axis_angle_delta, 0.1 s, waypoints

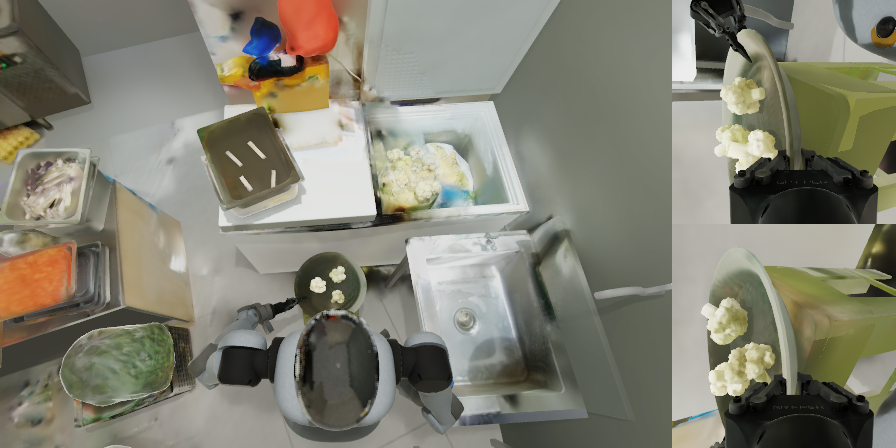R 209 -56 -385, 69 46 -56, -46 -31 -83, 14. L 265 144 -386, 39 -78 -48, -21 43 -88, 15. Camera 11 7 1212, 37 -1 -93, 1 -100 1

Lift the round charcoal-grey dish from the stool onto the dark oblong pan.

right position: 0.3 0.1 0.3; rotation: 0.34 -0.87 0.35 1.1; gripper: 0.0
left position: 0.2 -0.2 0.4; rotation: -1.00 -0.09 0.00 0.7; gripper: 0.0
